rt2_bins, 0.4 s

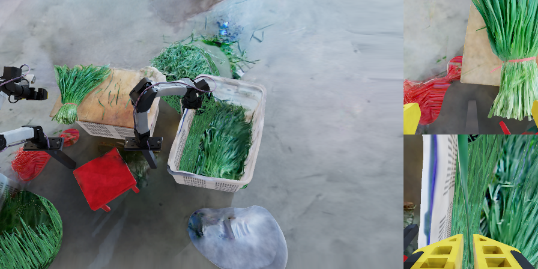R 192 -566 441, 16 -6 -98, -11 -99 5, 8. L 192 270 564, 41 -1 -91, -1 -100 0, 94. Camera -612 -613 1703, 45 0 -89, 0 -100 0

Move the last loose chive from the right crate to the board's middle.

0 159 210 132 128 125 136 237 128 128 128 128 128 128 1
